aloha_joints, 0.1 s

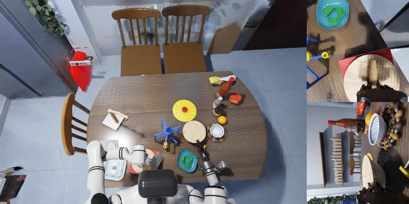R joints -15 111 -116 -34 7 -69 105, 314 -304 66, 97 20 -11, -11 -3 -99, 18. L joints -63 -103 132 107 116 101 -154, 206 63 122, 0 0 -100, -86 52 0, 19. Camera 71 -10 1302, 42 -1 -91, -5 -100 -2
[-1.103, -1.803, 2.301, 1.875, 2.029, 1.770, -2.684, 0.30, -0.259, 1.931, -2.022, -0.595, 0.123, -1.201, 1.829, 0.28]

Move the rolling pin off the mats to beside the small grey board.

[-1.117, -1.803, 2.290, 1.880, 2.016, 1.783, -2.694, 0.13, -0.259, 1.931, -2.022, -0.595, 0.123, -1.201, 1.829, 0.28]
